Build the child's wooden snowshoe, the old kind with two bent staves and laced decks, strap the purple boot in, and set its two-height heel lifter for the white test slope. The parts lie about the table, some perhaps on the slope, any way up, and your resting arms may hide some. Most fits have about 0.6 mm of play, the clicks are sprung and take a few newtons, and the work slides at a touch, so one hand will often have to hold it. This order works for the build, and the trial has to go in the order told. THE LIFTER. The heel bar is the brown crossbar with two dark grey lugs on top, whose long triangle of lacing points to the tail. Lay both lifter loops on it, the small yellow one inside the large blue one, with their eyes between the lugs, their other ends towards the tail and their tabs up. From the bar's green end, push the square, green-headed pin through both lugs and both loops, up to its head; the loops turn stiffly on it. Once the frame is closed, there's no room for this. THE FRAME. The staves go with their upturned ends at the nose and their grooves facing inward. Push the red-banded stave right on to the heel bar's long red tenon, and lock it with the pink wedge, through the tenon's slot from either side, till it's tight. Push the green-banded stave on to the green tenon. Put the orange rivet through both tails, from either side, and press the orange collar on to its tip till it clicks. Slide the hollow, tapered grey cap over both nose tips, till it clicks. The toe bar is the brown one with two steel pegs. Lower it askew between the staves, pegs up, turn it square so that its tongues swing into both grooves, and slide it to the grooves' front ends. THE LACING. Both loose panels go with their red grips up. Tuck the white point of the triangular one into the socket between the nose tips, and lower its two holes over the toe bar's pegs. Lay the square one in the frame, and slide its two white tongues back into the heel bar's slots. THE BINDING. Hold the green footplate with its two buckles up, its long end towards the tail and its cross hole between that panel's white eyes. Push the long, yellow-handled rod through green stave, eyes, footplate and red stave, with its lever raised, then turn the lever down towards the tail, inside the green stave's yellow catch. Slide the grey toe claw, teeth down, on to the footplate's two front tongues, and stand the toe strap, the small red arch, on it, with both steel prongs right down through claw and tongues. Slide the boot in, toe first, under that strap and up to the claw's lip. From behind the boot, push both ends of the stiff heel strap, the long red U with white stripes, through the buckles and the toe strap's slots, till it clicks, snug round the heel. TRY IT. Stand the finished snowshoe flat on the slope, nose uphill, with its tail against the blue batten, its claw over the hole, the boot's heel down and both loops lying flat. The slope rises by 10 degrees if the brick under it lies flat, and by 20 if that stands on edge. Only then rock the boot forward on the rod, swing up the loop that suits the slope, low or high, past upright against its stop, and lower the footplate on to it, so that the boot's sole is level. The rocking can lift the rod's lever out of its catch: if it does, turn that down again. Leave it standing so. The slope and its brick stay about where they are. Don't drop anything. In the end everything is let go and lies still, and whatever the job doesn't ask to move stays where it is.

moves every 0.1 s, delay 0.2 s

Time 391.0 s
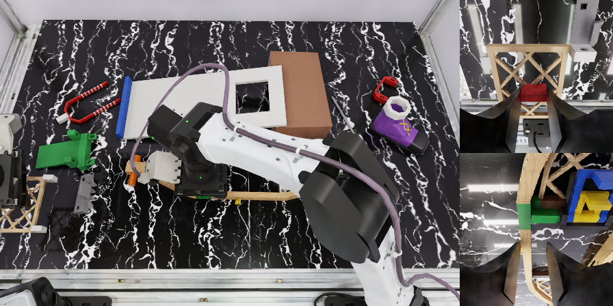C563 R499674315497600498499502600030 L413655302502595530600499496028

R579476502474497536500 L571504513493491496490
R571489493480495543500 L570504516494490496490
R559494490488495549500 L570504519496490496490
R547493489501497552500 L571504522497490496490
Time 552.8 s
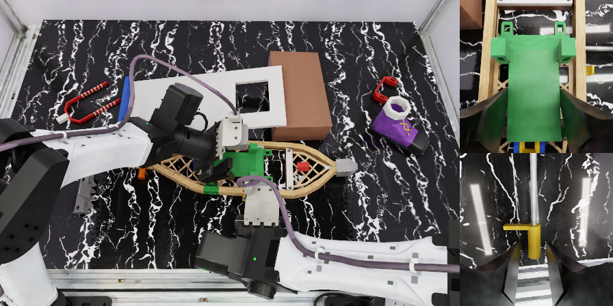C563 R518679284509586551600492496029 L508674328583556499497503400058

R502502504
R502502504
R501501503
hold
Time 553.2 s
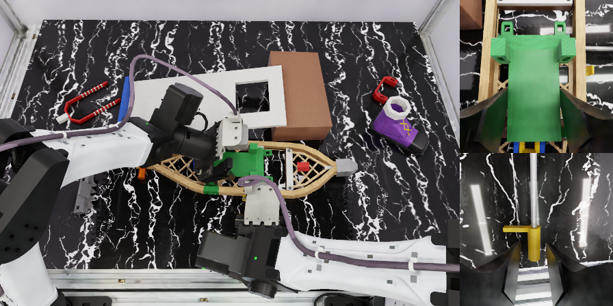C563 R518680285508585551600492496029 L508674328583556499497503400058

hold
hold
hold
R500499500501500500495
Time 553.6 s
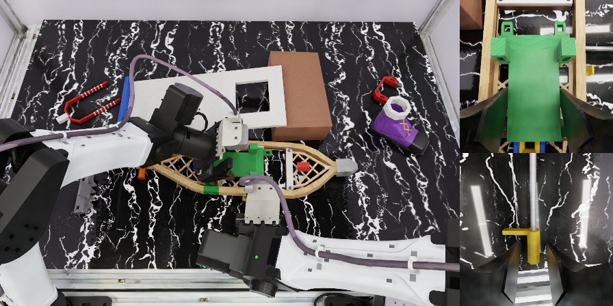C563 R518680286508585552600493496029 L508674328583556499497503400058

R500499499501500500495
R500499499500500500494
R500500499500500500494
R499500499500500500495
R500500499500500500494
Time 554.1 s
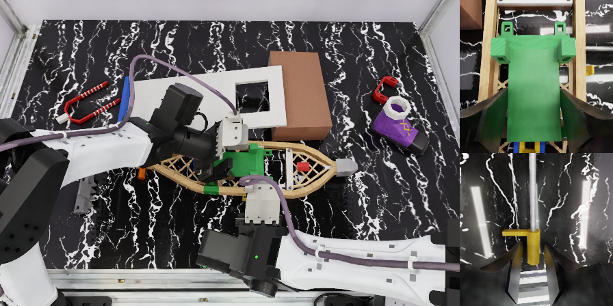C563 R518680286508585552600492496022 L508674328583556499497503400058

R500500499500500500494
R500500499500500500494
R500500499500500500494
R500500499500500500494
